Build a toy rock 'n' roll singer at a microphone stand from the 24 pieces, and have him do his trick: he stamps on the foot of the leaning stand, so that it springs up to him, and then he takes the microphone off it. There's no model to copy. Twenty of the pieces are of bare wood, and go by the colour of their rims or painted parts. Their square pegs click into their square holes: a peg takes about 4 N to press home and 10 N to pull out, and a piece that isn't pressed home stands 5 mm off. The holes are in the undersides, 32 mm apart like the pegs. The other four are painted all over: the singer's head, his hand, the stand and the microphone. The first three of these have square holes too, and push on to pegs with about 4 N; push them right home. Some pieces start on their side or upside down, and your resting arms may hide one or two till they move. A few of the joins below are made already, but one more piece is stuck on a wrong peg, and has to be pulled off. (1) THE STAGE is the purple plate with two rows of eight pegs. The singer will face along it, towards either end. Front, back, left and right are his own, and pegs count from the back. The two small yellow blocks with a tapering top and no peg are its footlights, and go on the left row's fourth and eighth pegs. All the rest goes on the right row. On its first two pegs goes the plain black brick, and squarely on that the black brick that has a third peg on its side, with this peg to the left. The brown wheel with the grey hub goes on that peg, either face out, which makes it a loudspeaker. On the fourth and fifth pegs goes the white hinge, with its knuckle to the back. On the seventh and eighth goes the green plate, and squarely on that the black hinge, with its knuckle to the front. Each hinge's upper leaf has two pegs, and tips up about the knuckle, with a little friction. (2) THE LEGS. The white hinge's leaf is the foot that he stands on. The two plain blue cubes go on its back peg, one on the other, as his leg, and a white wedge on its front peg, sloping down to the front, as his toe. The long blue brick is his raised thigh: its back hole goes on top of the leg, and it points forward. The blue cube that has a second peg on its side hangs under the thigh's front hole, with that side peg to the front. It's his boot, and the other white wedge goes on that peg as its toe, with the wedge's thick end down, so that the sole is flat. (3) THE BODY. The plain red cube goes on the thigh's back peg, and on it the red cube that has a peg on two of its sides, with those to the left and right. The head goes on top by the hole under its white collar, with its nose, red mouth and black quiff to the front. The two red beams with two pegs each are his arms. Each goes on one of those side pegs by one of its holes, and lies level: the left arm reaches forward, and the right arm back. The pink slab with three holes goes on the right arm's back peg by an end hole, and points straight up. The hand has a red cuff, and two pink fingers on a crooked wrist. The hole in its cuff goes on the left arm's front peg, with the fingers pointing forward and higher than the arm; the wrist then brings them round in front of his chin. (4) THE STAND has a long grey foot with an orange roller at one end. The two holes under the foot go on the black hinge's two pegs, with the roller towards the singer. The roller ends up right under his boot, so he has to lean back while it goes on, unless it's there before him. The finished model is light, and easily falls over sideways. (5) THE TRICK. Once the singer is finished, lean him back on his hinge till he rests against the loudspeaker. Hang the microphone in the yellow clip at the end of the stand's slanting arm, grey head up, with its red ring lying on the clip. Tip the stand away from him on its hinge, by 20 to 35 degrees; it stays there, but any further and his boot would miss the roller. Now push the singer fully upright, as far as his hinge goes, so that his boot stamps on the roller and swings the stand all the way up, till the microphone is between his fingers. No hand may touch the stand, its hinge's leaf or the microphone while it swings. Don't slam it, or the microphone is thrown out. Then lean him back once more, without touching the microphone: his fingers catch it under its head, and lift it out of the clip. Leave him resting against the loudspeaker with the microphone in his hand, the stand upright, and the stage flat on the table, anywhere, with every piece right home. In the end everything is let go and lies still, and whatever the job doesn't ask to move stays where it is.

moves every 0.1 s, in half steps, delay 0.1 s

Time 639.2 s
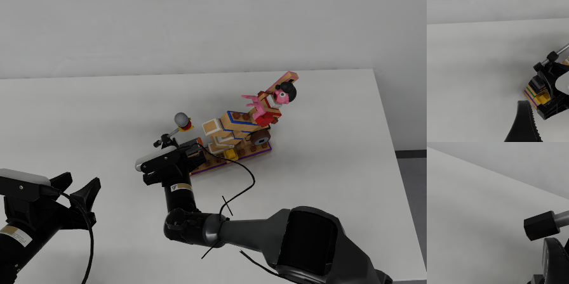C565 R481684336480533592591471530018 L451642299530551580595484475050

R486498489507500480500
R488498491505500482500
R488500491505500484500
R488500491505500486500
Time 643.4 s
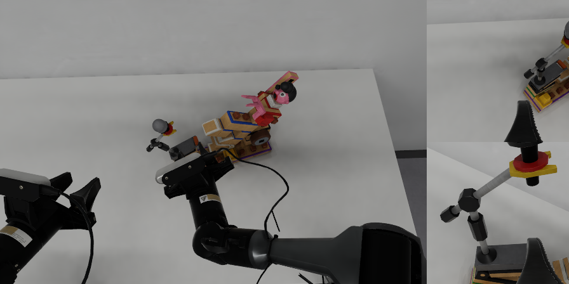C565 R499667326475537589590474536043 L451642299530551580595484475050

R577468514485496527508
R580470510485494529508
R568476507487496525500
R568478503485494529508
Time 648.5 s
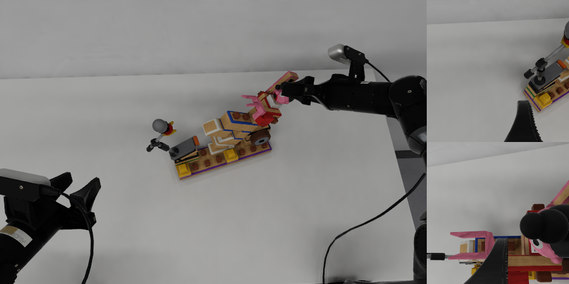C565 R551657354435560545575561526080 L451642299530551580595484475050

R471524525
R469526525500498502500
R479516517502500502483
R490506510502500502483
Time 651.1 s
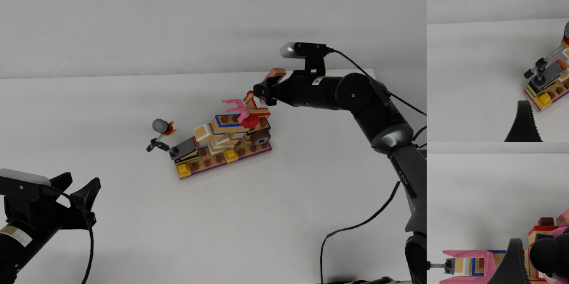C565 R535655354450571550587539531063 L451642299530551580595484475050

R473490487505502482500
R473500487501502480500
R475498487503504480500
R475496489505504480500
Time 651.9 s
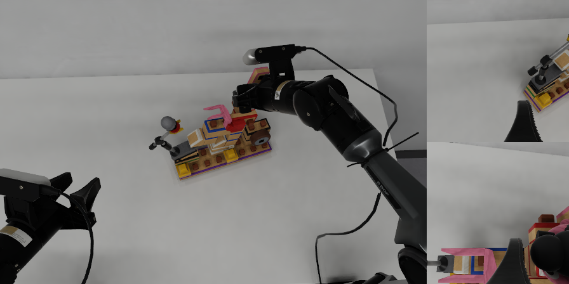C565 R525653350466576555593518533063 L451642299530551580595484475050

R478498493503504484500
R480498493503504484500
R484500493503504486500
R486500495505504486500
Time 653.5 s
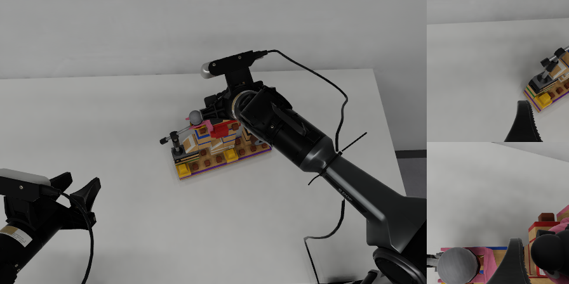C565 R515653346481578560594498533063 L451642299530551580595484475050

R500494500
R500494500
R500494500
R500494500
R500494500
R500494500
R500494500
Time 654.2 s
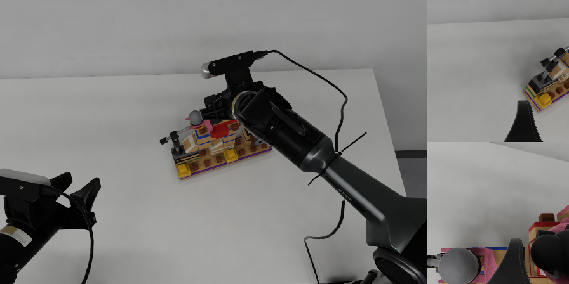C565 R514653346481578560595498532063 L451642299530551580595484475050

R500496500
R502496502
hold
hold
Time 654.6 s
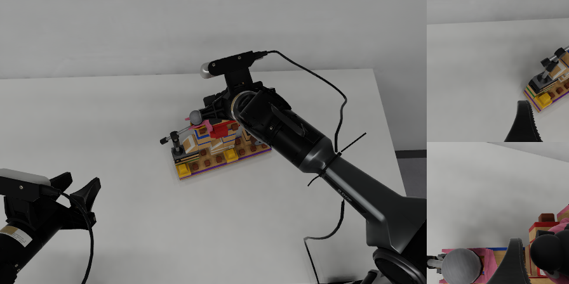C565 R514652346481578560595498532063 L451642299530551580595484475050

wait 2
R512492507502500506500
R521488513504500510500
R521490511502500510500
R518500509500500508500
R518508505496500506500
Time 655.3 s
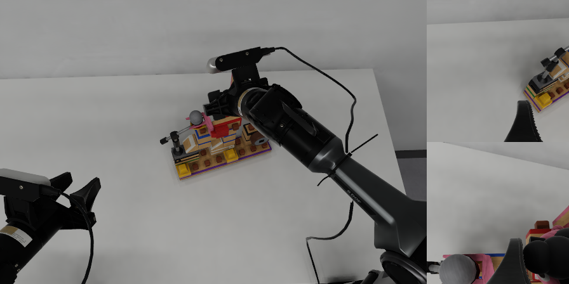C565 R516650347477575562595503532063 L451642299530551580595484475050

R520508505496500506500
R522508507496500506500
R524508507496500506500
R526510507496500508500
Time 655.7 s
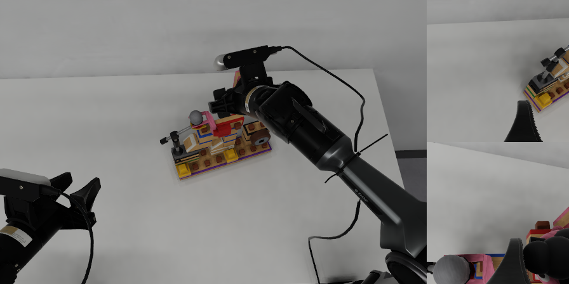C565 R518650348474575560594507532063 L451642299530551580595484475050

R526510507496500508500
R528510507496500510500
R530510507494500510500
R532512510493500512500
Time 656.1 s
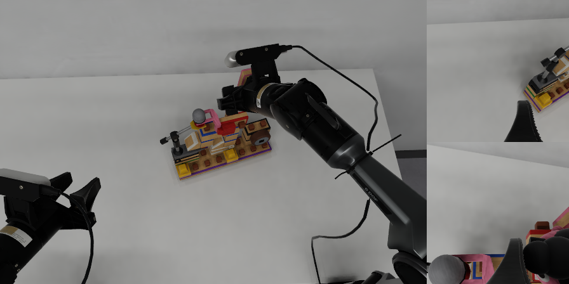C565 R521650349469574559594513532063 L451642299530551580595484475050

R532512510493500512500
R534514510493500514500
R534514510493500516500
R536516510493500516500
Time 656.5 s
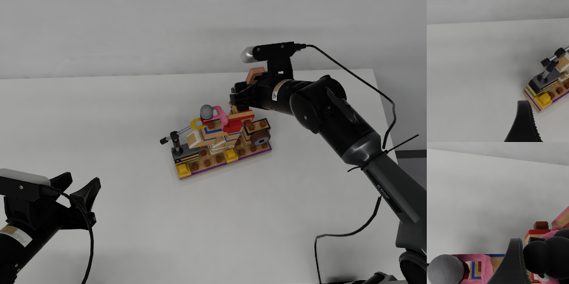C565 R526650351463573557592521532063 L451642299530551580595484475050

R534516510493500516500
R534518510493500516500
R536518510493500516500
R534528508489500515500
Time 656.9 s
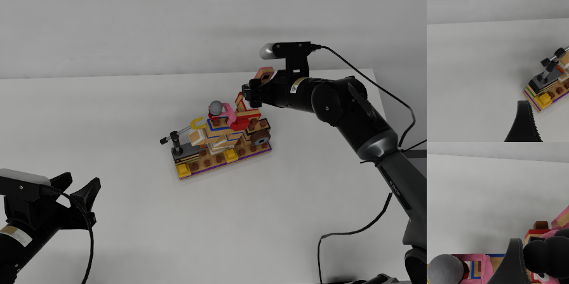C565 R531652353457571555590531531063 L451642299530551580595484475050

R532538506485498513500
R530536505485498515500
R530534505487498515500
R528534503487498515500
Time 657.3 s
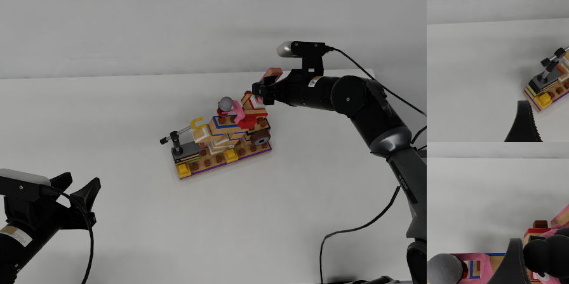C565 R537654354450570552587540530063 L451642299530551580595484475050

R526532503487498515500
R522530503489498514500
R520530503489498514500
R518530501489498514500
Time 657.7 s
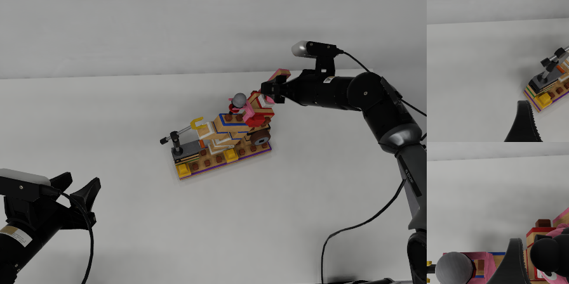C565 R541656356445567550584547528063 L451642299530551580595484475050

R518528501489498514500
R516528499489498514500
R514526499491498512500
R512524499491498512500
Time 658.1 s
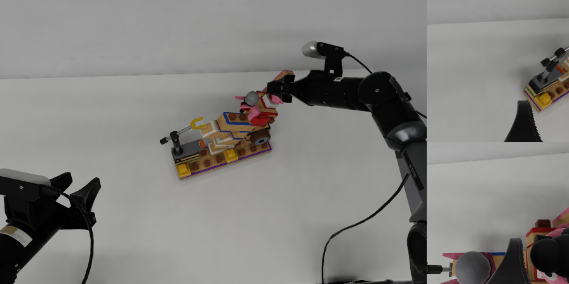C565 R544658357441565549581553527063 L451642299530551580595484475050

R510524496492498510500
R508522496492498510500
R508522496492498510500
R508520496492498510500
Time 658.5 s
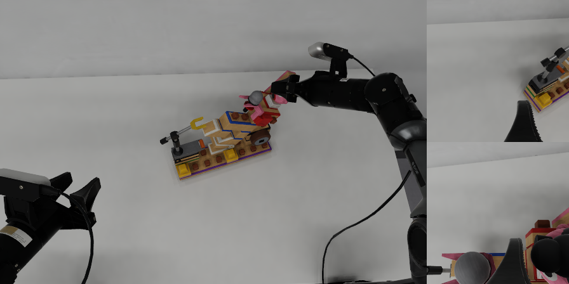C565 R546659358439563549579556526063 L451642299530551580595484475050

R506520496492498510500
R502518496494498508500
R500516494494498506500
R496510496496498504500
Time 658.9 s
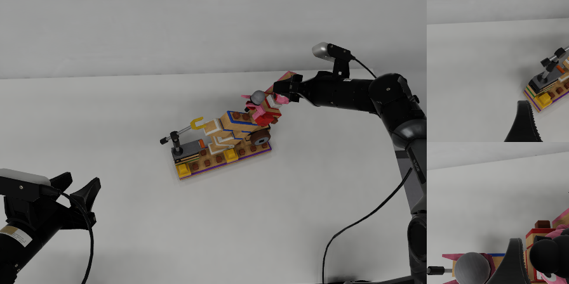C565 R546660358438562548577558526063 L451642299530551580595484475050

R494504496
R494506496
R496506496496498504500
R498506496
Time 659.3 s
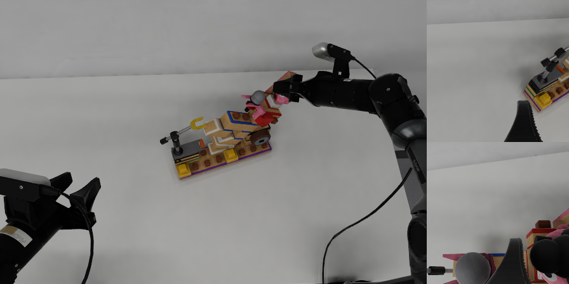C565 R546660358437562548577558526063 L451642299530551580595484475050

R498506496
R496506496
R496506496
R494506496
R496506496
R496506496
R496504498
R496506498
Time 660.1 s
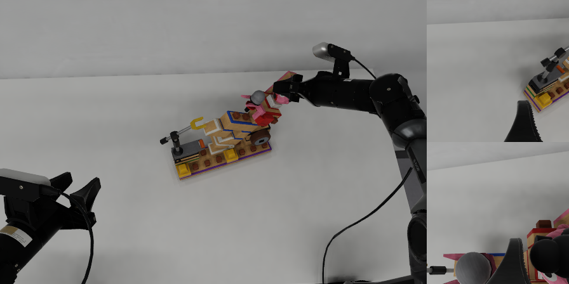C565 R546660358437561547577559526063 L451642299530551580595484475050

R498504498
R498504498
R498502498
R498502498
R498504498
R498502498
R498502498
R496502498
R496502498498500502510
R498502498498500502510
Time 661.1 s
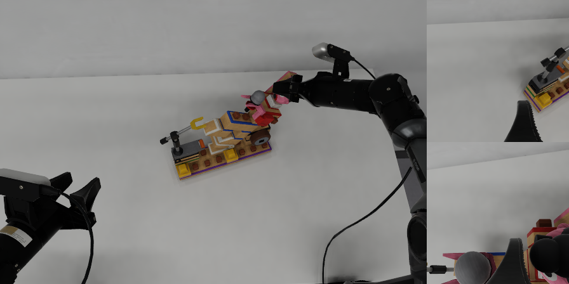C565 R546660358437561547576559526067 L451642299530551580595484475050

R500502500498500502505
hold
hold
hold
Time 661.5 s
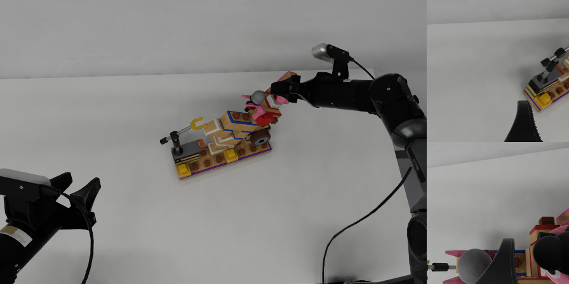C565 R546660357436561546576560526072 L451642299530551580595484475050

R510496494500502498500
R521492489502502496500
R531480481
R537474476
R542466468
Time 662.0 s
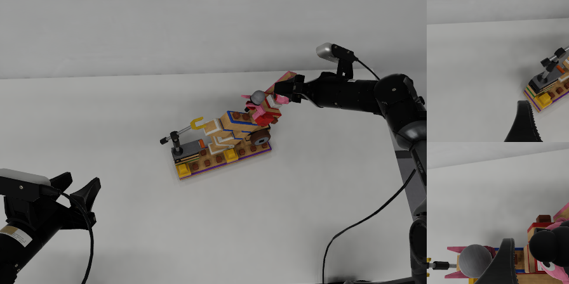C565 R549657356436561547576559526072 L451642299530551580595484475050

R544460466
R552450458
R560442455
R546456468
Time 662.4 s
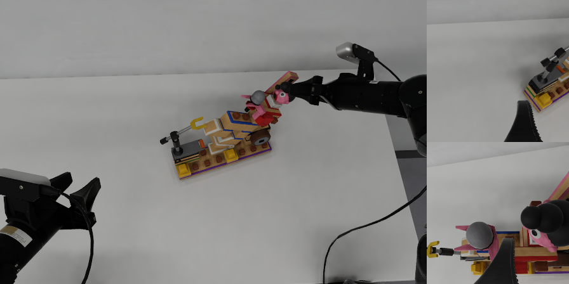C565 R556650350436561547576560526072 L451642299530551580595484475050

R525476481
R510492492
R508494498
R508494498
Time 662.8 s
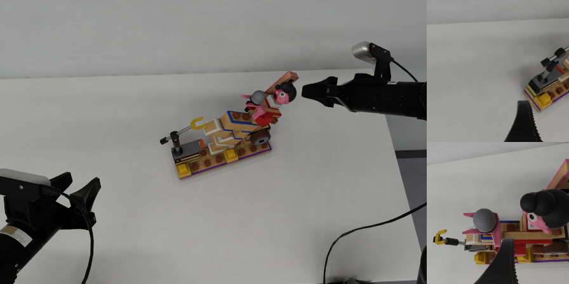C565 R558648347436562546576560526072 L451642299530551580595484475050

R510494500
R508494500
R508494500
R508494500
R508494500
R508494500
R508496500
R506496500
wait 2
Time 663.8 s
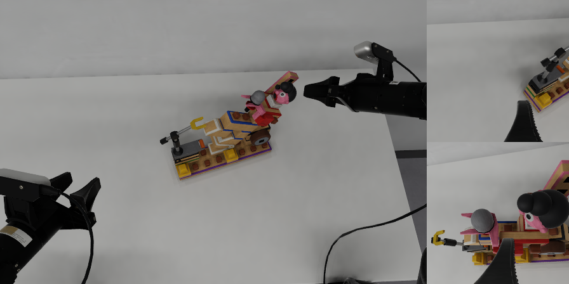C565 R559647347437562546576559526072 L451642299530551580595484475050

hold
hold
hold
hold
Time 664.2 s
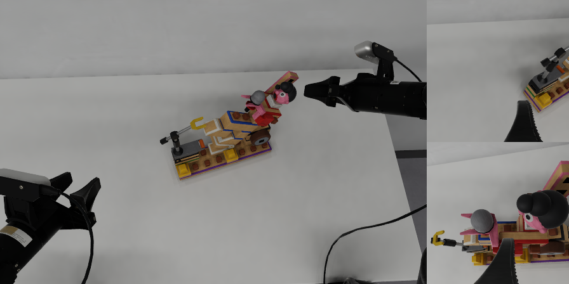C565 R559647347437562547577559526072 L451642299530551580595484475050

hold
hold
hold
hold
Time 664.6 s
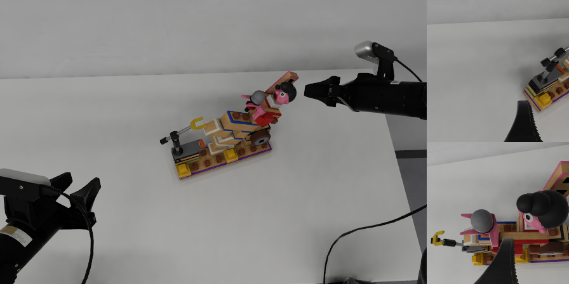C565 R559647347437562547577559526072 L451642299530551580595484475050

hold
hold
hold
hold
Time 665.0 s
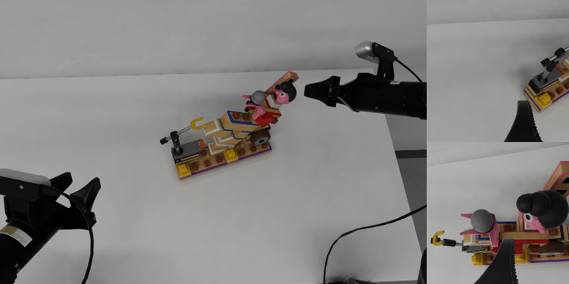C565 R559647347437562547577559526072 L451642299530551580595484475050

done
